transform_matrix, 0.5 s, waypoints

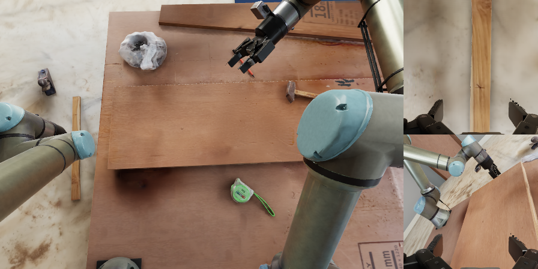R 622 -79 274, -60 72 -34, 66 21 -72, 88. L 464 520 27, 0 0 -100, -10 100 0, 88. Camera 272 47 824, 25 -3 -97, -4 -100 2
right matrix: 0.449 0.664 -0.598 0.622 0.658 0.208 0.724 -0.079 0.605 -0.718 -0.343 0.274; gripper: 0.088
left matrix: -0.995 -0.099 0.004 0.464 -0.099 0.995 -0.003 0.520 -0.004 -0.003 -1.000 0.027; gripper: 0.088

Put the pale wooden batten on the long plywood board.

right matrix: 0.589 0.464 -0.662 0.628 0.667 0.182 0.722 -0.044 0.456 -0.867 -0.202 0.250
left matrix: -0.995 -0.101 0.004 0.464 -0.101 0.995 -0.003 0.520 -0.003 -0.003 -1.000 0.019
